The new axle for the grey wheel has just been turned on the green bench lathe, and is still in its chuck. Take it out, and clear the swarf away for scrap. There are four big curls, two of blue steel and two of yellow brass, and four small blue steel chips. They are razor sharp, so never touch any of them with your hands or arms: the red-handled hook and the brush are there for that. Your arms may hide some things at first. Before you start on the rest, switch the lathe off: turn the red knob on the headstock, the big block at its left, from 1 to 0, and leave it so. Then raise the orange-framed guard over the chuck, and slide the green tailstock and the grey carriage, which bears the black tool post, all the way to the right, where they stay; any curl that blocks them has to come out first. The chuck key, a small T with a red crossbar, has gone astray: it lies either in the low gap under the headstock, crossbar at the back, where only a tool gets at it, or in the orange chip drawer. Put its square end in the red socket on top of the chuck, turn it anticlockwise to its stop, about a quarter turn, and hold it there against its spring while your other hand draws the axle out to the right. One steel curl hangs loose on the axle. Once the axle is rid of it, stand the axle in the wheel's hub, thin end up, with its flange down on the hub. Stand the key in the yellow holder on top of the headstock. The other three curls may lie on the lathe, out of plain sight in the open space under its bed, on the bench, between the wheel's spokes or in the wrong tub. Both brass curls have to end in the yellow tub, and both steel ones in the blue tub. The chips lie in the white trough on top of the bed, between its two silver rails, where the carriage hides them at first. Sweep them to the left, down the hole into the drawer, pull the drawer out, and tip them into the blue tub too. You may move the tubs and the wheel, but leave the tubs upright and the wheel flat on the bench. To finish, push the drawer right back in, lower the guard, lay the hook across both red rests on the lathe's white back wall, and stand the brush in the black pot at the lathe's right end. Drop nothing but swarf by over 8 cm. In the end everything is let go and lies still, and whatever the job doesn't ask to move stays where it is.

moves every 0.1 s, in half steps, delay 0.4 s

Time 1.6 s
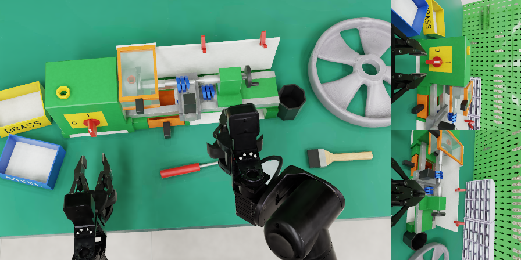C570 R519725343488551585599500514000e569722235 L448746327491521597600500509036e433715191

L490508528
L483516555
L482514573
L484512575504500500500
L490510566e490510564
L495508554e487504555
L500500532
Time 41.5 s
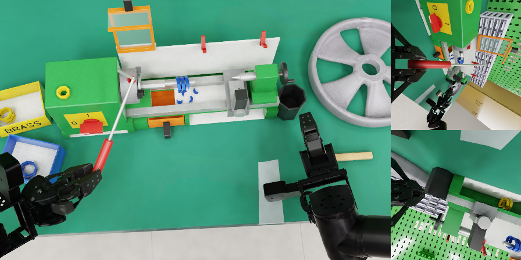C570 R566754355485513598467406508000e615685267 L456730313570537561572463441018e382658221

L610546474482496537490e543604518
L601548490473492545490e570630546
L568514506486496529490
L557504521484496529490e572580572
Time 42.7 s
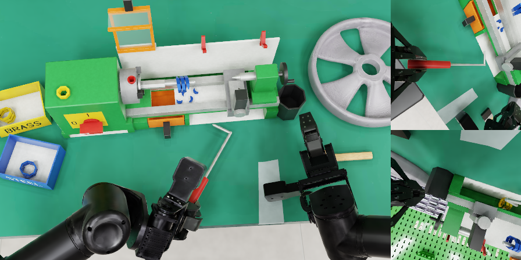C570 R566754355485513598467406508000e615685267 L501759306524588541588498453018e416703246

hold
hold
L505498516500496500490
L508496535502492500490
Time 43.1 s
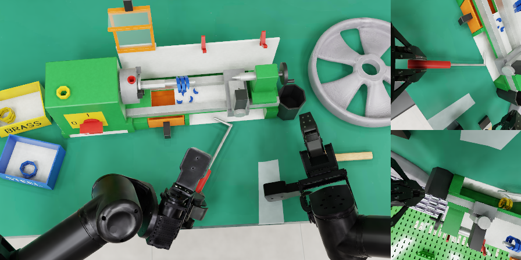C570 R566754355485513598467406508000e615685267 L502763311522588542589499455018e420705250

L510496541502488502490
L508494540502486502490
L510496529502476500490
L509498519502468500490
L514504503498472498490
L512504501498474498490
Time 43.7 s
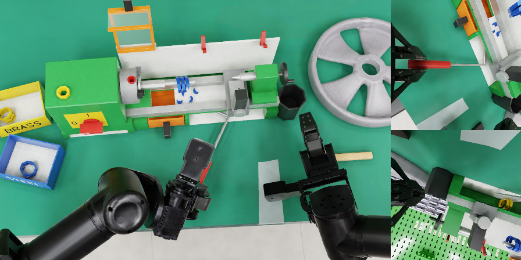C570 R566754355485513598467406508000e615685267 L504762316518588544592500461018e424706252

L507500484500486502490
L504500462
L505500454500502504490
L501504454500502508490
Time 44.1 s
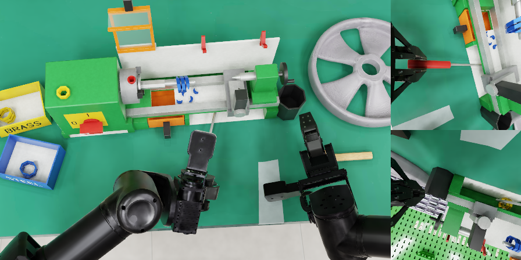C570 R566754355485513598467406508000e615685267 L505762320509587548598501481018e430709251

L499502450500502506490
L497500446500504506490
L493500442500506506490
L493500440500506504490
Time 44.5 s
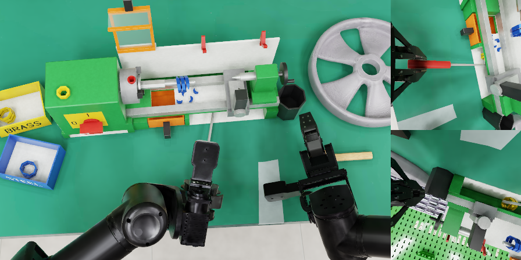C570 R566754355485513598467406508000e615685267 L506761314505587548599504484018e431711247

L481488447501512510490
L472472454503516514490
L464452468503518514490
L457438476503520512490
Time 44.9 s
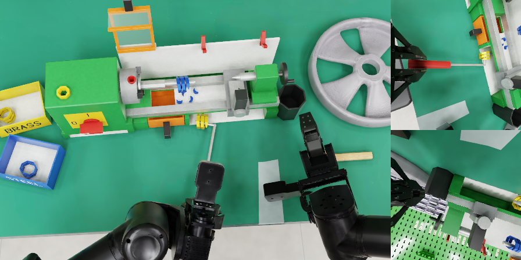C570 R566754355485513598467406508000e615685267 L505760304502587549598508481018e428712243

L442442495511516513490
L442456497513514511490e437430519
L431490482516504503490e428452464
L413512477522498499490
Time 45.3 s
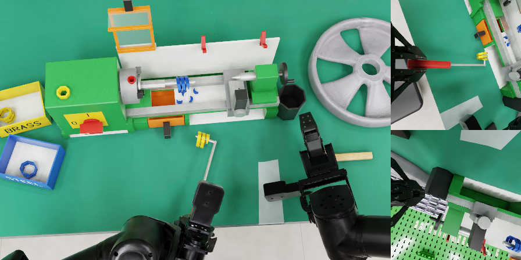C570 R566754355485513598467406508000e615685267 L500754294501588548595514471018e420706245

L392530456524490497490
L381532447528484496490
L373532441528476496490
L371528443530470496490
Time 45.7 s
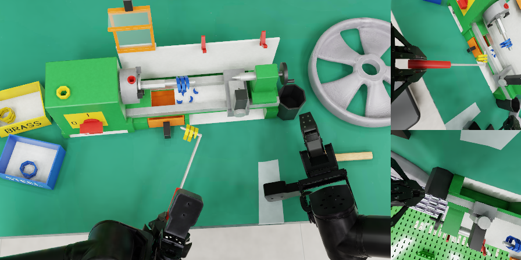C570 R566754355485513598467406508000e615685267 L487747294501581559592523468018e404691247

L376518461526466493490
L377512475523462491490
L393492516511460491490
L406486541497462490490
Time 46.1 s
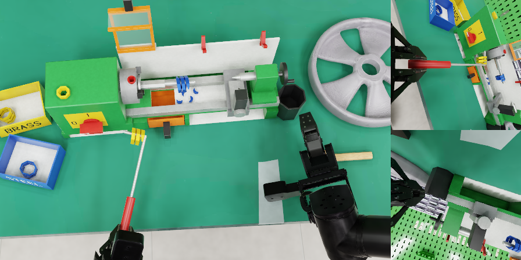C570 R566754355485513598467406508000e615685267 L463749288494561579596524488018e389680226

L427458590487468489490
L442454611472474490490
L463438630470484492490
L473442631464490494490
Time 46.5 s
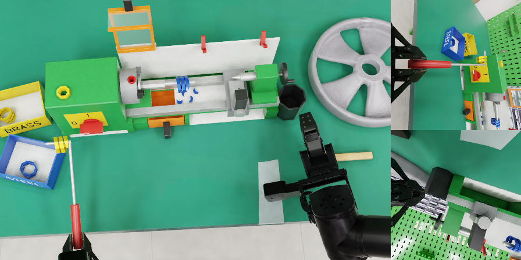C570 R566754355485513598467406508000e615685267 L439750287475554580597517518018e386673220

L481446617472494496490
L486452601482496499490e521532555
L491484562488498499490e520532537
L494508536494498498490
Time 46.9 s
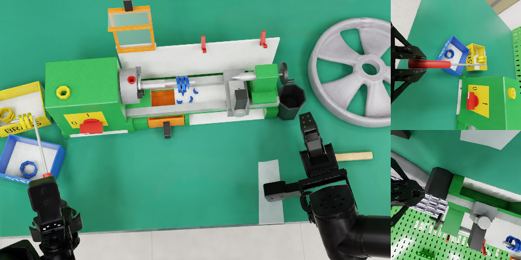C570 R566754355485513598467406508000e615685267 L429746304467576556594518530018e384666226

L495516510
L498502506
hold
hold
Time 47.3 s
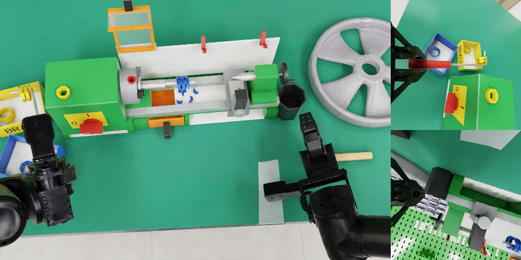C570 R566754355485513598467406508000e615685267 L426741320467584544593521530017e388670236

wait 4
L506502504507496486490
L514504507512492471490
L512508505514488459490
L514510507517488451490
L508512506519486451490
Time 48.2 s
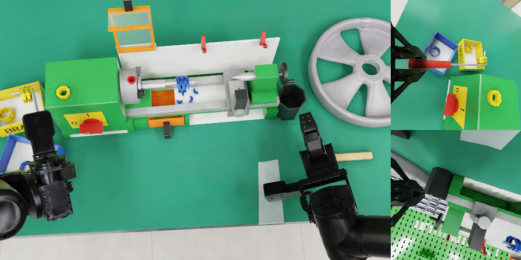C570 R566754355485513598467406508000e615685267 L427742322469585544594518530018e388671236

L508514504521486451490
L506516502521486451490
L504520498521486453490
L500520496523486453490
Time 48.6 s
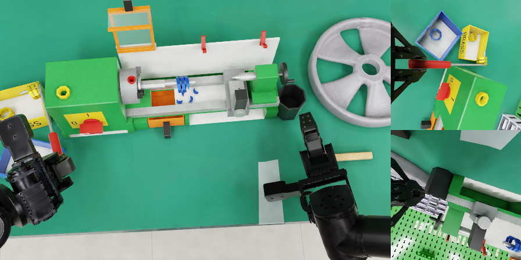C570 R566754355485513598467406508000e615685267 L431743325494584553591482537018e385666230

L498522492523486453490
L495520490518490467490
L493520490511492477490
L498514494505496486490
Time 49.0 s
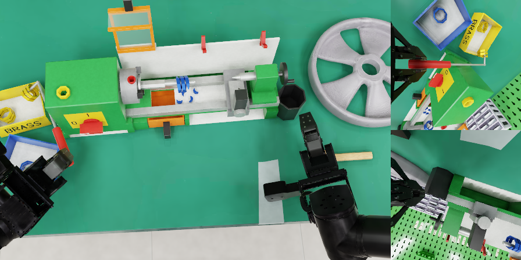C570 R566754355485513598467406508000e615685267 L433744328518570569573443538018e383663224

L498512494
L500478496
L502450494500500502490
L505452484499496510490
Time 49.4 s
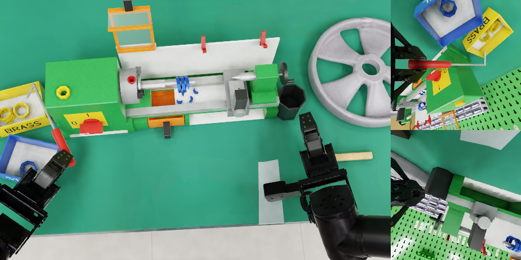C570 R566754355485513598467406508000e615685267 L433746327529555579554423534017e383663222

L512470469499494514490
L528496435495492522490
L535514412492490530490
L558526389488498533490
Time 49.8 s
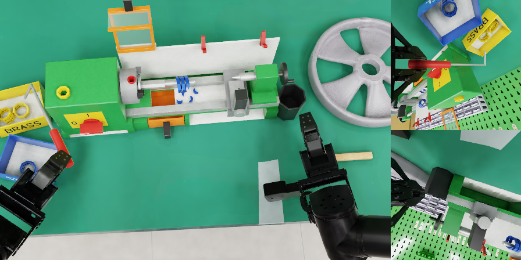C570 R566754355485513598467406508000e615685267 L432741326527556579555424535017e382660221

L567534380482502535490
L575542384480514535490
L580548392478526535490
L579556418476536537490
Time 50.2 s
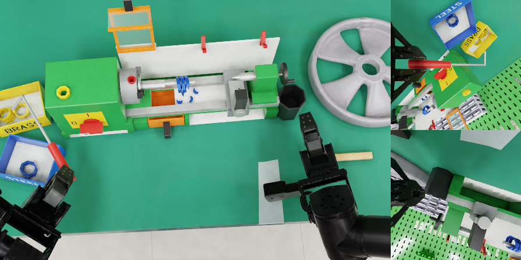C570 R566754355485513598467406508000e615685267 L437739314509561579568438540017e382660220

L579558440474544537490
L559552481478542535490
L543548510482536533490e531564528
L522544541491522526490e532560528
